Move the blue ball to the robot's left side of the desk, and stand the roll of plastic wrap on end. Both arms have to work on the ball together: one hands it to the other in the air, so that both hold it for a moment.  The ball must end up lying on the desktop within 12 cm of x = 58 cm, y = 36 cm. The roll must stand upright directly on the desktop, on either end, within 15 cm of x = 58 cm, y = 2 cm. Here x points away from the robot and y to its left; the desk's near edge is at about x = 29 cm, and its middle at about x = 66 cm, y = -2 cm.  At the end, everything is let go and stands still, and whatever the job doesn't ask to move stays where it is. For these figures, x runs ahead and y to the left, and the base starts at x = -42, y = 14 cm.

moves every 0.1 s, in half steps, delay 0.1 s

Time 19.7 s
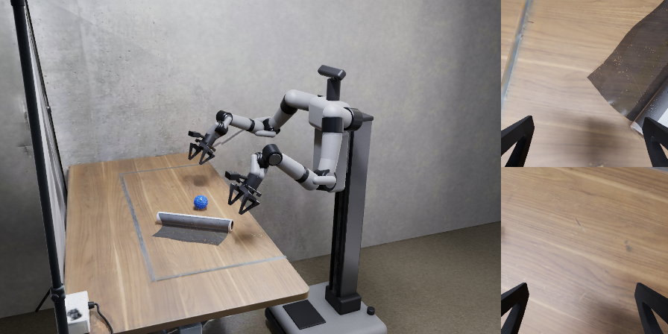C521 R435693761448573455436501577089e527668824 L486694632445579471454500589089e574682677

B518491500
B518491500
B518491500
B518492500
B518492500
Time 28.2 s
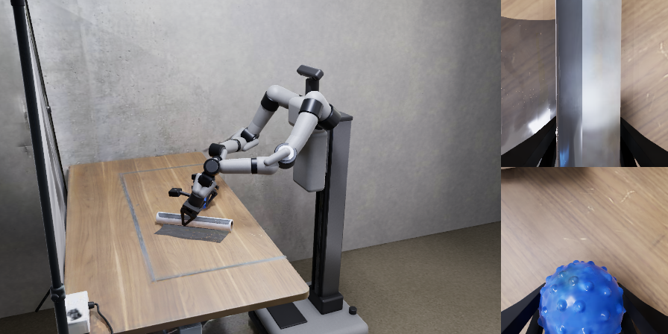C521 R447722702476578443408501539055e500674800 L436724665459591510523499597045e535656672

hold
hold
hold
R501482509496500499500 L502474505502500507490
R501466513493502497500 L506450507503500514490
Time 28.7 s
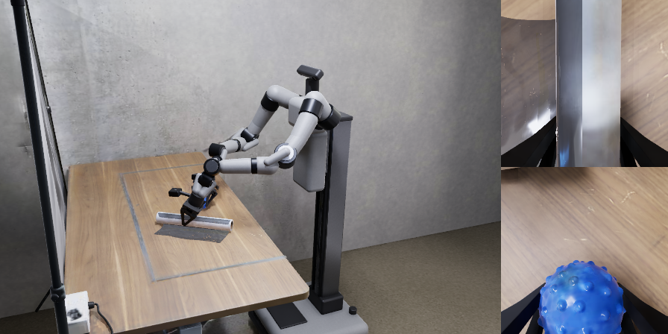C521 R447722702477578442408502539055e500674801 L436723666458590511524499597045e537657671

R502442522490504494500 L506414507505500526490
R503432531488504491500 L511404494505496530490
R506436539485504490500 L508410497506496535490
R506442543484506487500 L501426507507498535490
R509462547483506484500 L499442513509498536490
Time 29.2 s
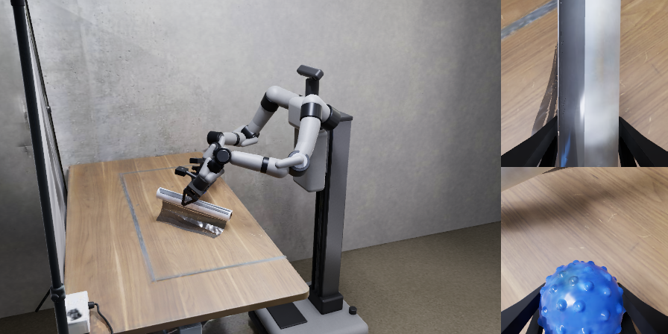C521 R446706707479571433410512541055e500673807 L436702670438577516524500597038e548662665

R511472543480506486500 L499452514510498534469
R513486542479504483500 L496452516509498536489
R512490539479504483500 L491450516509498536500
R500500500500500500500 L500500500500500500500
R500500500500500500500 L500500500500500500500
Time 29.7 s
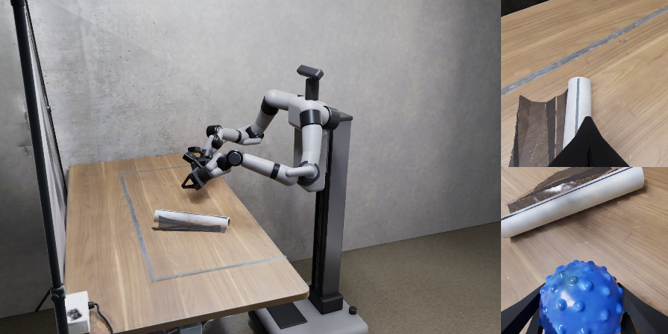C521 R446700717483563424414527543055e506676816 L434692675420556520524499597000e556671665

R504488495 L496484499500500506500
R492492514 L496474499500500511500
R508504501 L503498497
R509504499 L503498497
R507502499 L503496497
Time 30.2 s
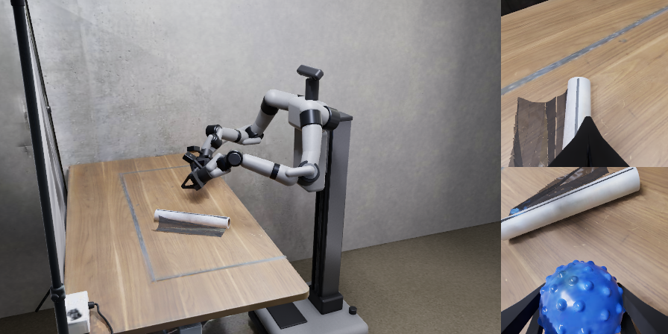C521 R446698717483561423414529542055e505676816 L433690675418554521524500597000e556671665

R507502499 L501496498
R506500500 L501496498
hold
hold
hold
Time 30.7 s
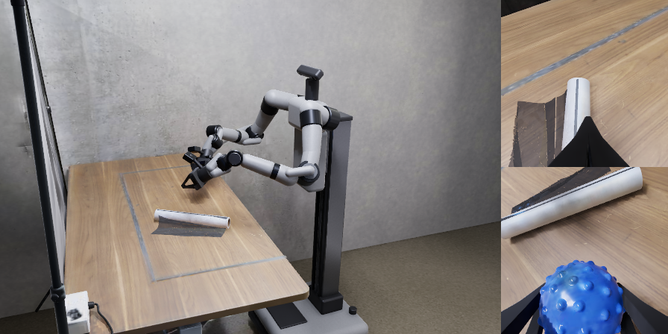C521 R446698717483561423414529542055e506676816 L433690675418554521525500597000e556671665

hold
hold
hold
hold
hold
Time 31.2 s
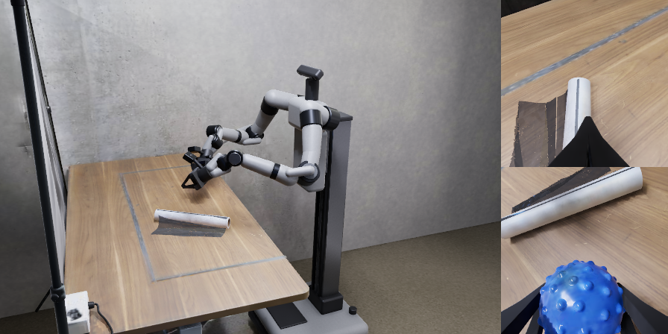C521 R446699717483561423414529542055e506676816 L433690675418554520524500597000e556670665

hold
L501508496499500493540
L505520493498500484540
L506532490495500474540
L504532489494500472540
L500518496495500481540
L497512501497502486535
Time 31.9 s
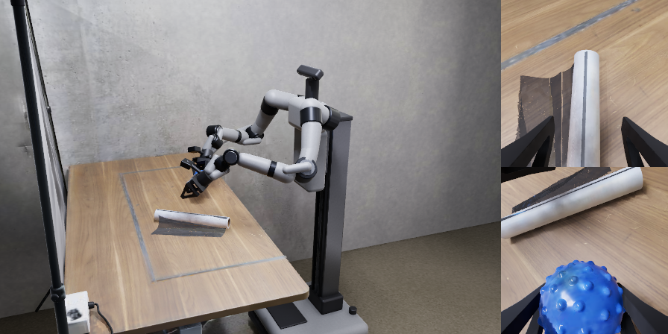C521 R446698717483561423414529542055e506676816 L435697671428567516522500598063e553667664

L499518502498502484519
L503520499498502482507
L500512504499502487500
L498504506499502491500
L498508506499502491500
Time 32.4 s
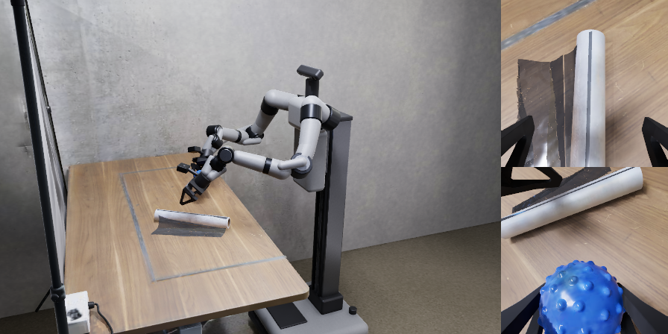C521 R446698716483561423414529542055e506676816 L436701669437576514522500598089e548663664

L500512504500502489500
L500512504498502488500
L499506504499502491500
L497500507
L497496507
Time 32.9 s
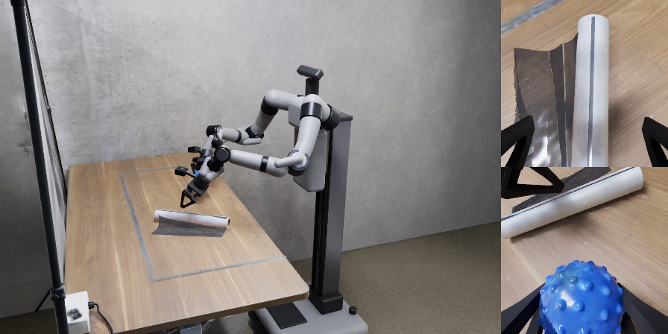C521 R446698716483561423414529542055e506676816 L437704668442581513522500598089e546661665

L499500508
L499500508
L499500508
L498498506
hold
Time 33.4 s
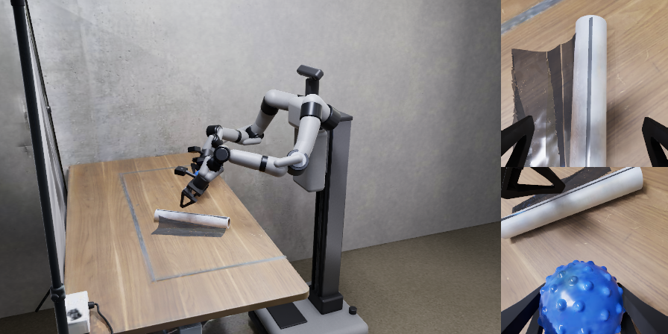C521 R446698716483561423414529542055e506676816 L436704669443581514522499597089e545660665

hold
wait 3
L497514501499500497500
L495528502497500492500
L493548506496502488500
L488548508496502488500
